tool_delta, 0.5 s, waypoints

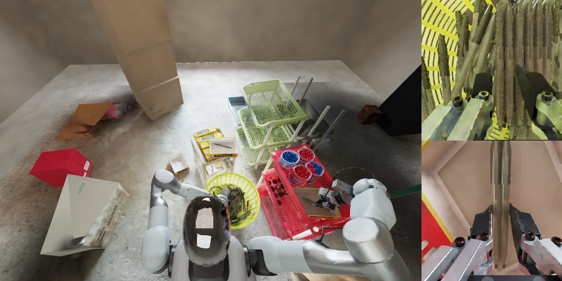R 584 943 300, -19 97 13, 52 -1 85, 17. L 86 1223 421, 16 92 36, 91 0 -41, 24. Camera 1556, -1 77 63, 100 2 0

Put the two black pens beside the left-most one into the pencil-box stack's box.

R498498511500500500483 L495500508501501499501
